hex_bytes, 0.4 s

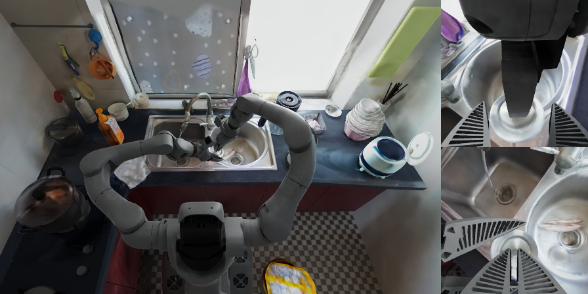R 5 1025 700, -30 95 6, 78 21 59, 10. L 3 1040 699, 49 73 47, 48 22 -85, 104. Camera 1329, 2 82 57, 100 -2 0

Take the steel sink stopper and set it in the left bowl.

8008008008007FF801F957F88007FB8008008002DF
